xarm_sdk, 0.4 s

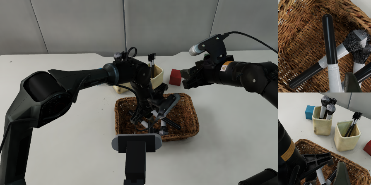R 286 -163 331, 69 45 -57, 55 -84 1, 49. L 273 -67 134, 2 -28 -96, -72 66 -21, 34. Camera -240 -1 834, 66 -2 -75, -3 -100 0
right.set_servo_cartesian([285.8, -163.0, 331.4, 178.7, -55.5, 34.3])
right.set_gripper_position(414)
left.set_servo_cartesian([273.1, -67.1, 134.4, -167.6, -11.0, -135.2])
left.set_gripper_position(289)

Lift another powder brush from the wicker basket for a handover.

right.set_servo_cartesian([262.5, -176.8, 336.9, 180.3, -52.6, 33.6])
right.set_gripper_position(415)
left.set_servo_cartesian([285.0, -99.0, 126.0, -170.5, -15.9, -129.3])
left.set_gripper_position(280)
